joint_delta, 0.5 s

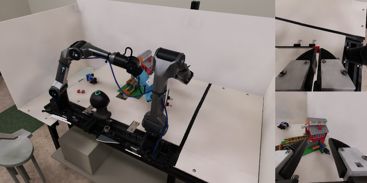R joints -8 96 -46 -79 -60 31, 400 -127 312, 56 79 -25, 82 -51 24, 69. L joints -73 118 -96 -2 36 4, 169 -243 247, 18 -58 -80, -96 -27 -2, 8. Camera -543 -509 840, 71 40 -57, 49 -87 0

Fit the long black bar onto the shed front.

R500500498500499497501 L512437554658540242492
